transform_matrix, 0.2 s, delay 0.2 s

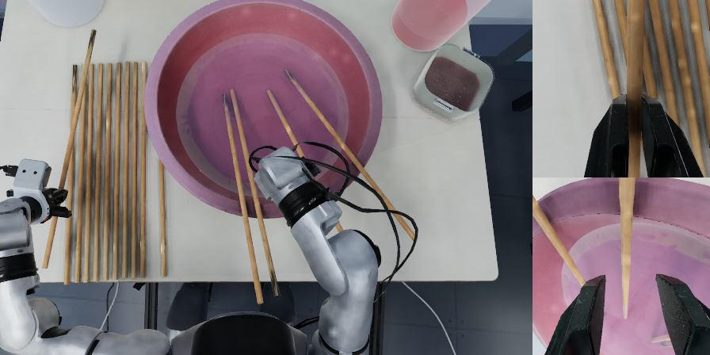R 307 -115 177, 23 -40 -88, -47 75 -47, 36. L 290 372 72, 44 -10 -89, -14 -99 4, 8. Camera 155 4 859, 21 -7 -97, -1 -100 7
right matrix: -0.853 -0.468 0.231 0.307 -0.522 0.751 -0.404 -0.115 0.016 -0.465 -0.885 0.177; gripper: 0.036
left matrix: 0.886 -0.138 0.442 0.290 -0.104 -0.989 -0.101 0.372 0.452 0.044 -0.891 0.072; gripper: 0.008

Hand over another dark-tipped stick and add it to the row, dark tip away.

right matrix: -0.854 -0.472 0.217 0.305 -0.518 0.747 -0.416 -0.118 0.034 -0.468 -0.883 0.174
left matrix: 0.932 0.069 0.356 0.267 0.071 -0.997 0.008 0.399 0.355 0.018 -0.935 0.051; gripper: 0.000
